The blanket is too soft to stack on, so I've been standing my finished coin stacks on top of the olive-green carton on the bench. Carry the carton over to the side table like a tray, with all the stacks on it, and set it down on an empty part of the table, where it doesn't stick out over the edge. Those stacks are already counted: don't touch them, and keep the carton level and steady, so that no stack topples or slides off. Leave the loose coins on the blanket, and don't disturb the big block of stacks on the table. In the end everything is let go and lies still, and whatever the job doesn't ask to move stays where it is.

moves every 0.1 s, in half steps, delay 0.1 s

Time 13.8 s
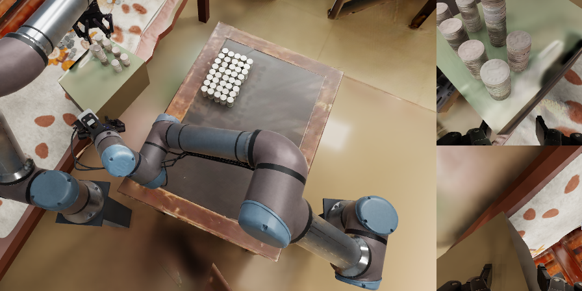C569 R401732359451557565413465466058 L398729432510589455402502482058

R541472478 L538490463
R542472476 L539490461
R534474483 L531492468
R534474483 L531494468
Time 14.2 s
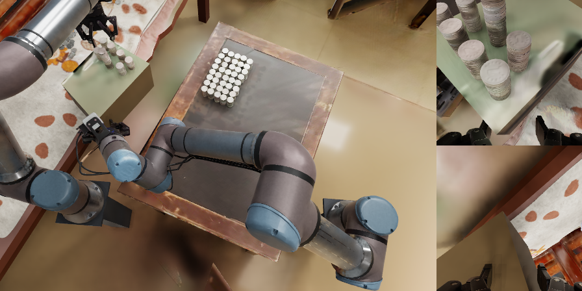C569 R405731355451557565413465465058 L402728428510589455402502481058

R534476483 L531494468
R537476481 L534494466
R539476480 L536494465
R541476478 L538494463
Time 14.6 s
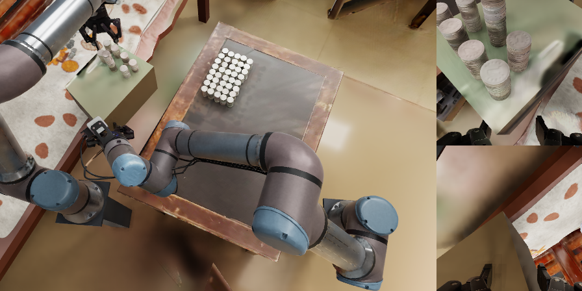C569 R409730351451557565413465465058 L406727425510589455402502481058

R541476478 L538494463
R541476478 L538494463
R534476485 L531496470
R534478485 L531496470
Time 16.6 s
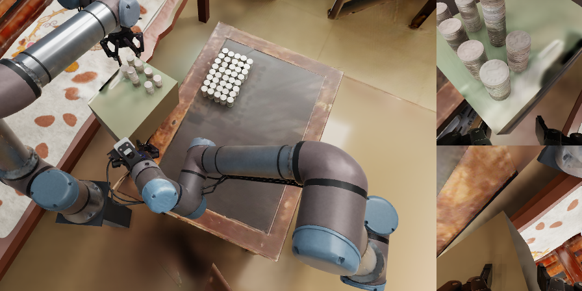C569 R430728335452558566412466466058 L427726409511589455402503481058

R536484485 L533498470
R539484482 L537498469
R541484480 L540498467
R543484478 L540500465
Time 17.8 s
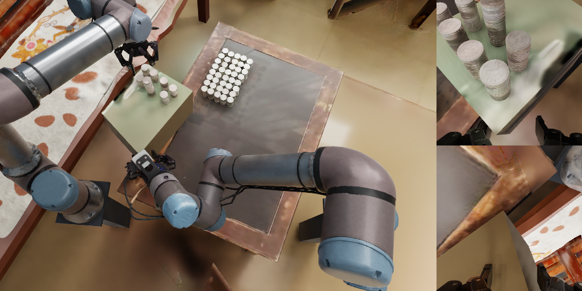C569 R443728326452558566412466466058 L440726400511589455402503481058

R545486479 L542500466
R545486479 L544500466
R536486485 L534500472
R536488485 L534500472
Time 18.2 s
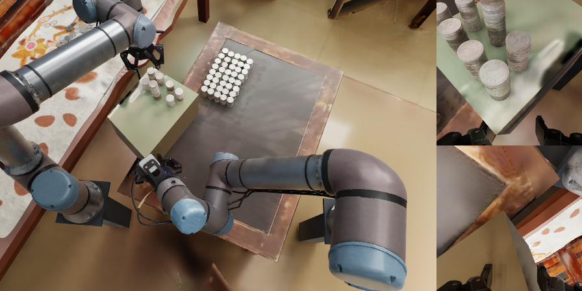C569 R448728323452558566412466466058 L445726397511589455402503481058

R536488485 L534500472
R540488484 L539502471
R543488482 L541502470
R543490480 L543502468
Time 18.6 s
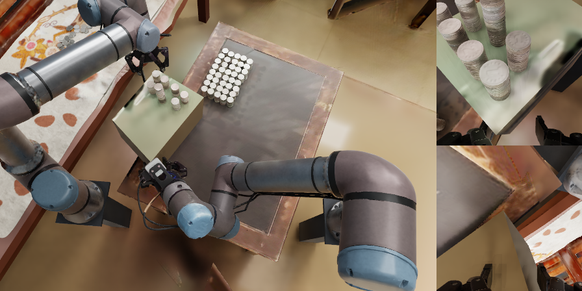C569 R452728321452558566412466466058 L449726394511589455402503481058

R545490481 L543502468
R545490481 L543502468
R536488485 L534502472
R536490485 L534502472
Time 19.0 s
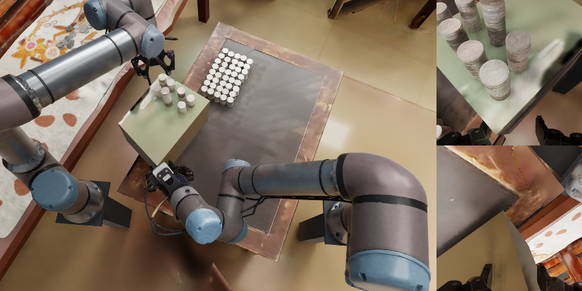C569 R458728317452558566412466466058 L454726391511589455402503481058

R536490485 L536502473
R540490484 L539504471
R543492482 L541504470
R544492483 L543504470
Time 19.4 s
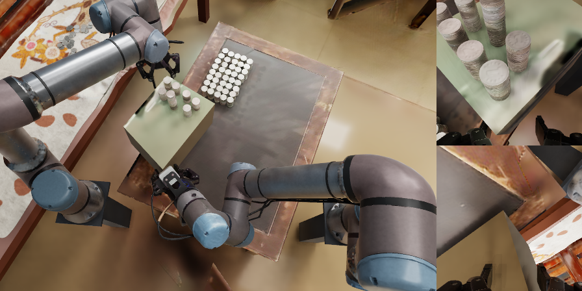C569 R461729315452558566412466466058 L458727388511589455402503481058

R544492483 L545504471
R545492481 L545506471
R537492487 L536504475
R537494487 L536508475
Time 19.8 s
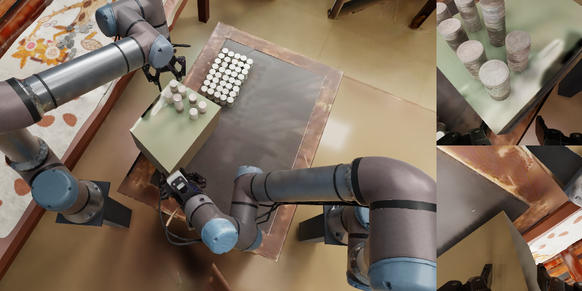C569 R466729312452558566412466466058 L463727386511589455402503481058

R537496487 L536508475
R538498485 L538510475
R538498485 L538510473
R537498487 L538512475
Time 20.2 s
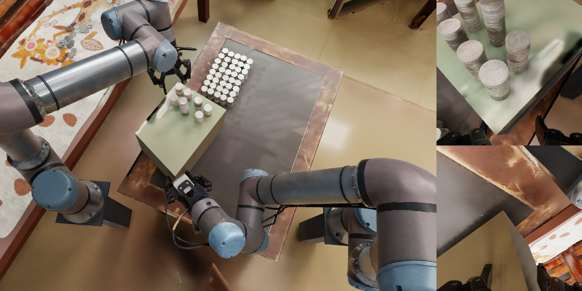C569 R471730310452558566412466466057 L468728383511589455402503481058

R535498489 L536510477
R533498491 L531510478
R528496492 L529510479
R526496493 L526508481
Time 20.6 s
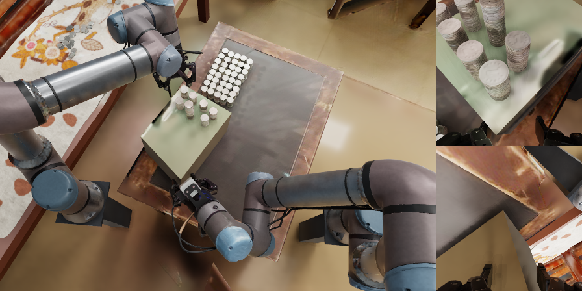C569 R474731308452558566412466466057 L471729381511589455402503481058

R524494495 L524508483
R519494496 L520506484
R519494498 L517508485
R517496497 L517508487
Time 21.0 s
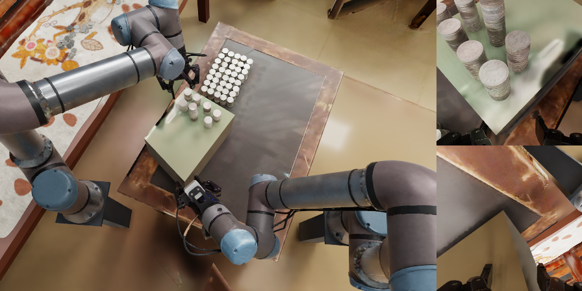C569 R477732307452558566412466466057 L474730380511589455402503481058

R515496499 L515508487
R515496499 L515508487
R512496501 L513508488
R512496501 L513508488
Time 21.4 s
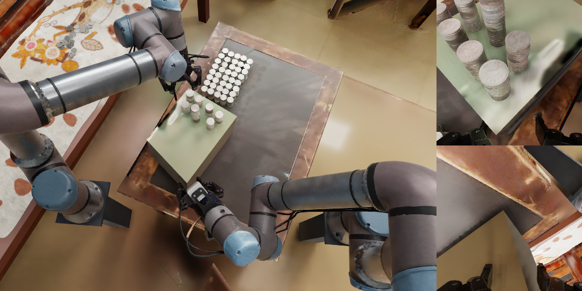C569 R479733306452558566412466466057 L475731379511589455402503481058

R510496502 L510508490
R510494502 L510508490
R510494502 L510508490
R508494502 L508506489
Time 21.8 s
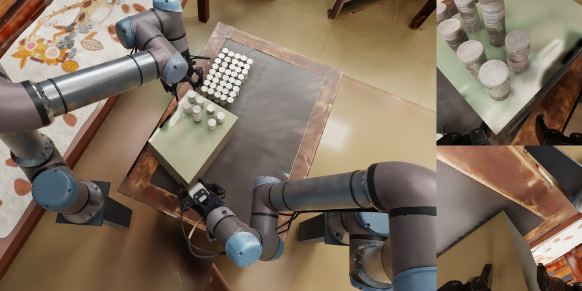C569 R480733305452558566412466466057 L476731379511589455402503481058

R508494502 L508506489
R508494502 L508506489
R508494502 L508506489
R508494502 L508506489
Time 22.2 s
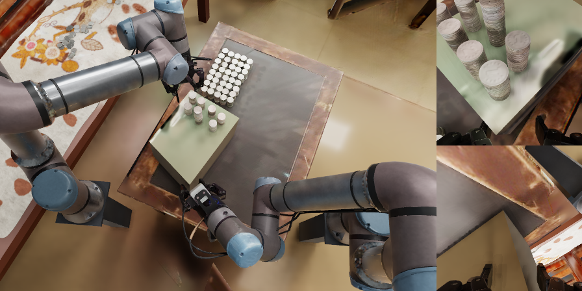C569 R481734305452558566412466466057 L477732378511589455402503481058

R508494502 L508506491
R507494504 L508506491
R507494504 L508506491
R507494504 L508506491
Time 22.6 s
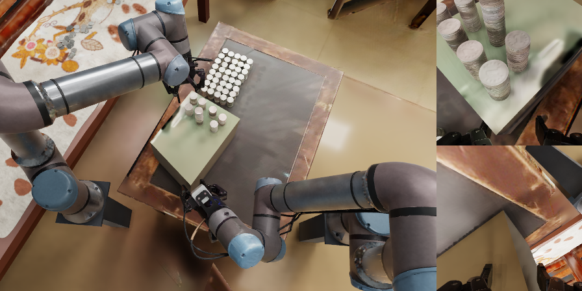C569 R481734305452558566412466466057 L478732378511589455402503481058

R505492503 L506504491
R505492505 L506504493
R503490505 L504502493
R503490505 L504502493
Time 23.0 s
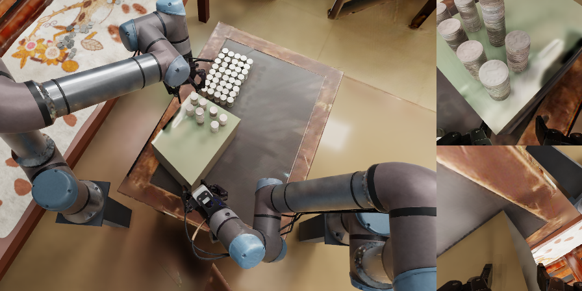C569 R482735304452558566412466466057 L478733377511589455402503481058

R501490504 L504502493
R501490504 L504502493
R501490504 L502502492
R501490504 L501502494
R501490506 L501500494
R501490506 L501500494
R501490506 L501500494
R501490506 L501500494
R501492506 L503502495
R501494506 L503504495
R501496504 L503506495
R501496504 L503508495
R503498505502502500490 L503508495498500498490
R501498504 L501510494
R501498504502500498490 L501510494
R501498504 L501508494
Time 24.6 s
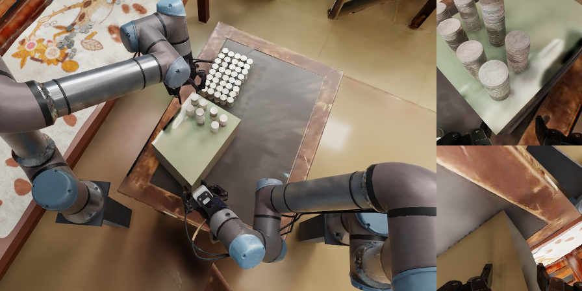C569 R482736304452558566412466466057 L479734377511589455402503481058

R501498504 L501506494
R501498504 L501506494
R501496504 L501504494
R501496504 L501506494
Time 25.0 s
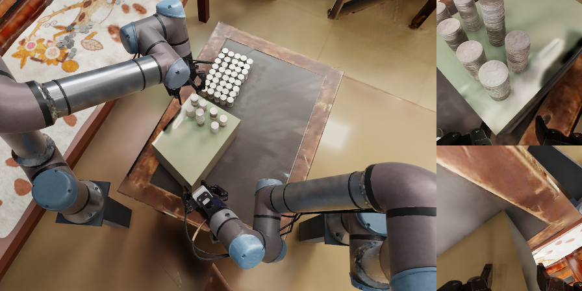C569 R482736304452558566412467466057 L479735377512589456402504481058

R501498504 L501506496
R500500500500500500490 L500500500500500500490
hold
R500500498 L500500502
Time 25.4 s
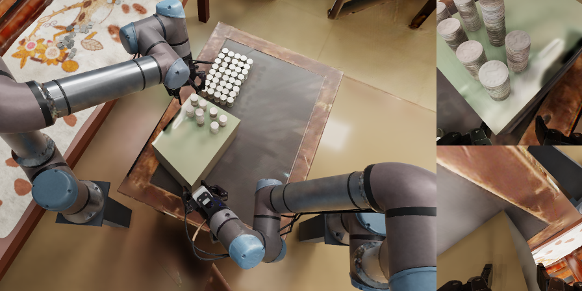C569 R482736304452558566412467465057 L479735378512589456402504481058

R501498496 L497500504
R499498494
R499496494
R499496496 L500500502500500500460
R498494498 L500498502500500500460
R498494498 L500500500500500500460
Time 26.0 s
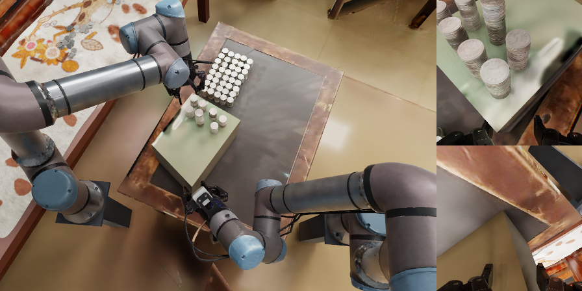C569 R482737304452558566412467465056 L478735378512589456402504481054

R498494500 L500500500500500500460
R498494500500500502531 L500500500500500500533
R498494500500500502532 L500500502500500500533
R498494498500500502532 L500500500500500500534
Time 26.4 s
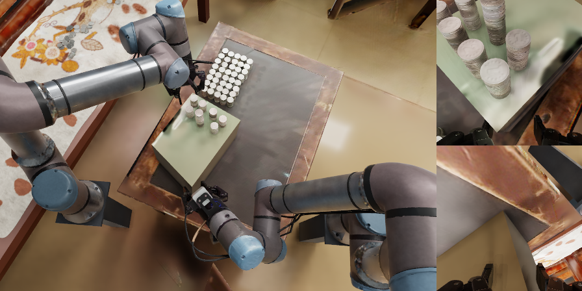C569 R482737304452558566412467465056 L478735378512589456402504481054

R498494498500500502532 L500500500500500500534
R500492492500500502528 L498496508500500500529
R499488485500500502513 L497492514500500500514
R500474469 L495478532
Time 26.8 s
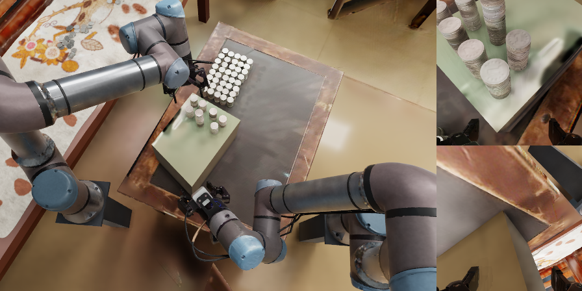C569 R482737304452558566412467466087 L478735378512589456402504481087

R502460453 L492466547
R502438441 L490446559
R504422433 L486428567
R503404435 L486412567
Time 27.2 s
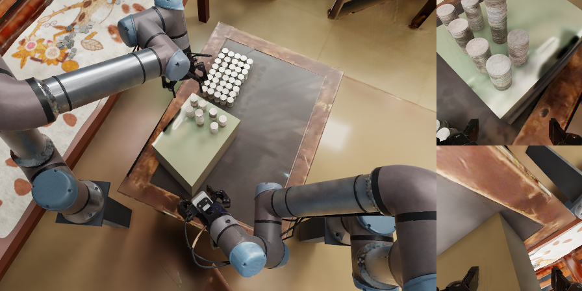C569 R482733299452558566412467466087 L478731382512589456402504481087

R503392437 L487400563
R503386446 L488392555
R502382451 L490390549
R502398462 L490404539
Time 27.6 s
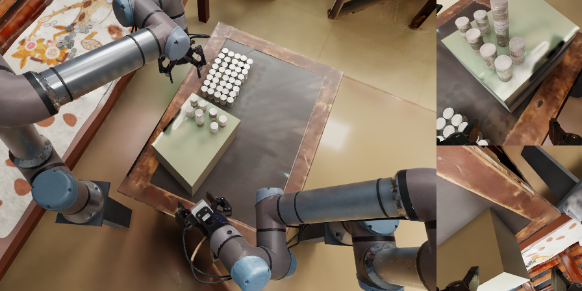C569 R483721292452558566412467466087 L476719389512589456402504481087

R502412472 L492420529
R502438480 L494446519
R502460488 L495468513
R502476492 L496484507
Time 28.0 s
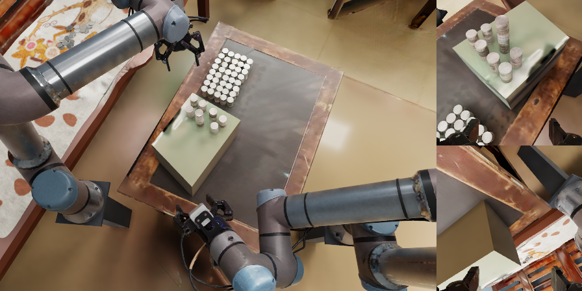C569 R483711288452558566412467466087 L476709393512589456402504481087

R501486496 L499494506
R500492498 L499498504
R500494498
R500494498
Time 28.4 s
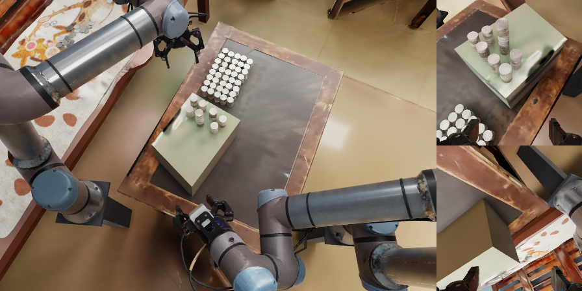C569 R483709288452558566412467466087 L475707394512589456402504481087

hold
hold
hold
hold
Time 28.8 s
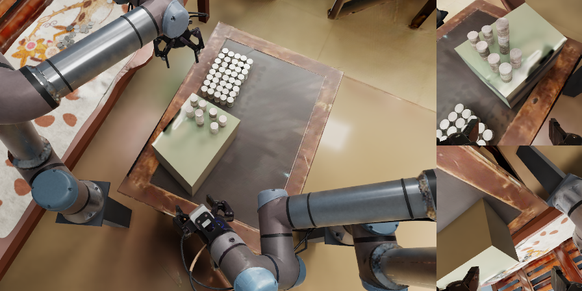C569 R483708287452558566412466465087 L475707394512589456402504481087

hold
hold
hold
hold
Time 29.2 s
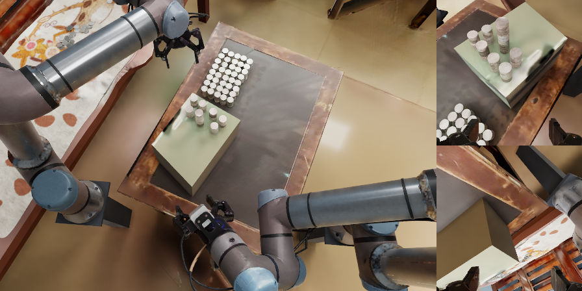C569 R483708287452558566412466465087 L475708394512589456402504481087

hold
hold
hold
hold
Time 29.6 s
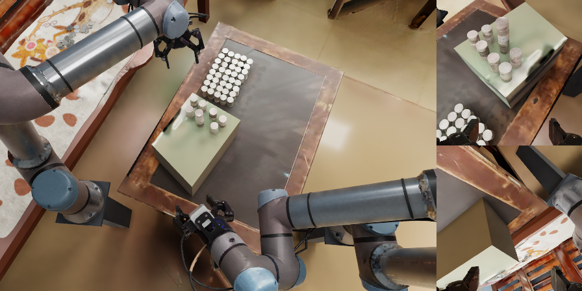C569 R483708287452558566412466465087 L475708394512589456402504481087

hold
hold
hold
hold
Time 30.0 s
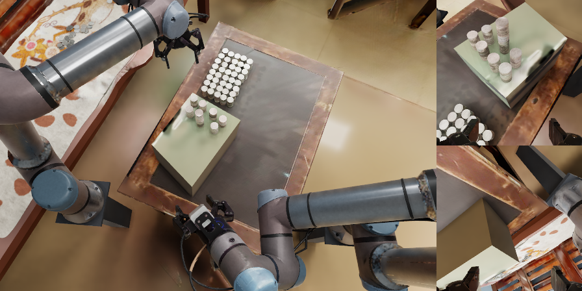C569 R483708287452558566412466465087 L475707394512589456402504481087

hold
hold
hold
hold
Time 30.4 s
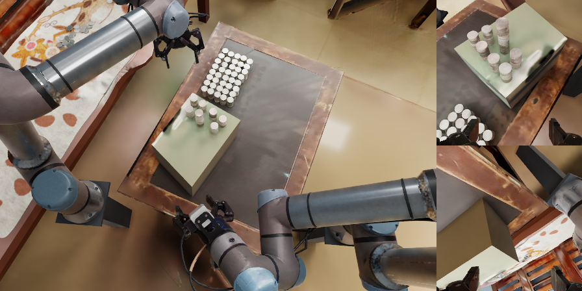C569 R483708287452558566412466465087 L475707394512589456402504481087

done
